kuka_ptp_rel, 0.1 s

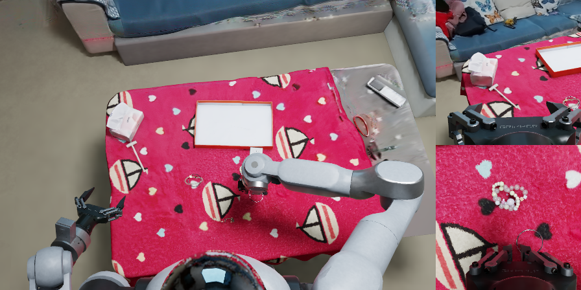R joints -4 52 -72 106 147 -10 70, 331 -108 35, -1 0 -100, -10 -99 0, 14. L joints 128 -71 -73 -136 -27 32 31, 300 337 220, 77 -22 -59, -27 -96 1, 102. Camera 58 -13 1292, 34 1 -94, -1 -100 -2

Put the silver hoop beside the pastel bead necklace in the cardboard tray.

R: PTP_REL {A1 0.09, A2 -0.05, A3 -0.15, A4 0.05, A5 0.00, A6 0.03, A7 -0.15}
R: GRIP(12.8)
